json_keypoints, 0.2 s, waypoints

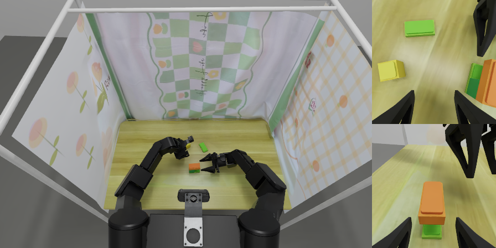R 421 -52 62, -11 96 -25, 99 11 2, 52. L 490 41 91, 19 -48 -85, -92 -38 2, 48. Camera -99 4 1249, 56 3 -83, 2 -100 -2
{"right": {"points": [434.1, -167.4, 92.7, 385.3, -56.2, 61.6, 457.3, -47.9, 62.8]}, "left": {"points": [467.2, 98.8, 193.4, 458.5, 27.7, 91.3, 521.0, 53.8, 90.3]}}

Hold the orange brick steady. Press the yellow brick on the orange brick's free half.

{"right": {"points": [432.0, -163.8, 90.0, 382.4, -52.4, 60.1, 456.1, -44.1, 60.6]}, "left": {"points": [490.5, 101.5, 193.4, 486.8, 28.7, 91.4, 551.3, 62.5, 91.0]}}
